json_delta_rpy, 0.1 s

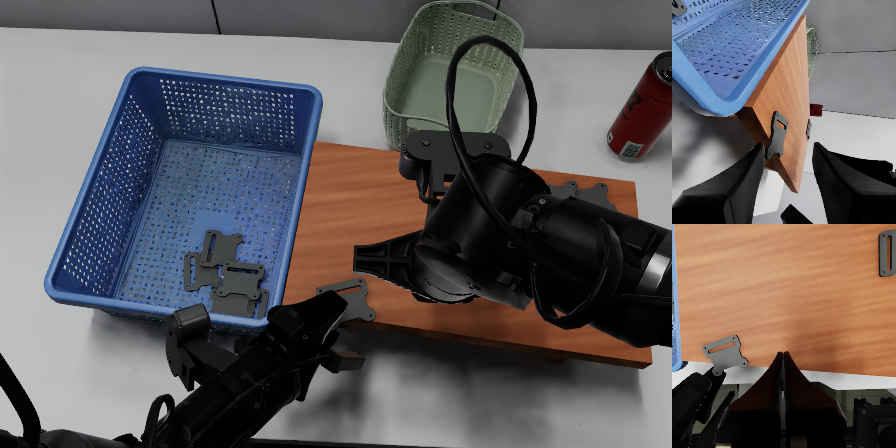R 231 -66 183, 30 -1 -96, -1 -100 0, 0. L 200 29 141, 74 -59 -32, 26 -19 95, 43. Camera -2 11 691, 48 2 -88, 5 -100 0

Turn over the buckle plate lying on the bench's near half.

{"left": {"position": {"x": -0.3, "y": 0.0, "z": -0.4}, "grip": 0.00}}
